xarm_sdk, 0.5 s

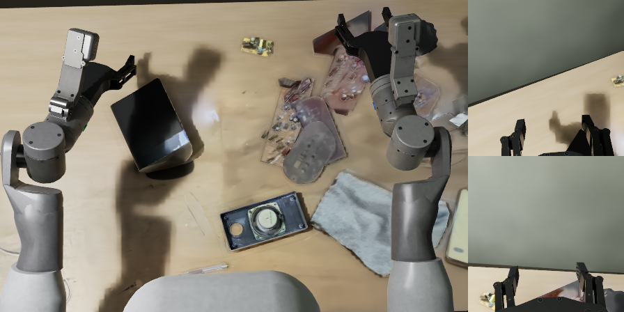R 576 -237 250, 96 13 -25, 13 -99 -1, 72. L 535 209 214, 82 -26 -51, -32 -95 -3, 70. Camera 112 3 1172, 24 -1 -97, -3 -100 0
right.set_servo_cartesian([575.7, -237.2, 250.4, -177.9, -75.6, 5.6])
right.set_gripper_position(850)
left.set_servo_cartesian([535.4, 208.8, 214.3, -176.8, -59.5, -21.2])
left.set_gripper_position(824)

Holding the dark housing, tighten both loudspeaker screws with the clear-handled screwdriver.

left.set_servo_cartesian([488.9, 184.9, 193.8, -176.5, -49.0, -30.4])
left.set_gripper_position(690)
